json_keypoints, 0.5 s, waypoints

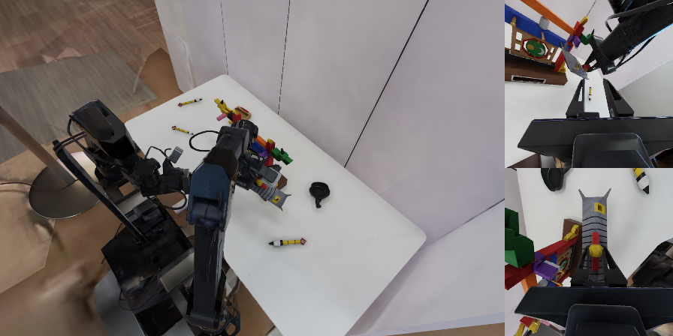R 333 -143 176, 31 -17 -93, -92 -30 -25, 22. L 218 -60 220, 87 -49 -6, -34 -69 64, 35. Camera 30 -471 900, 37 43 -82, 76 -65 0
{"right": {"points": [295.6, -122.2, 288.4, 352.4, -136.6, 181.6, 313.9, -149.2, 171.0]}, "left": {"points": [113.5, -2.1, 227.9, 208.8, -79.3, 237.9, 227.4, -41.4, 202.9]}}

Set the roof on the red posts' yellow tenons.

{"right": {"points": [294.0, -120.6, 291.5, 342.8, -138.1, 182.8, 324.5, -144.1, 177.4]}, "left": {"points": [100.1, -67.9, 175.4, 208.1, -125.2, 190.8, 218.9, -88.8, 150.1]}}
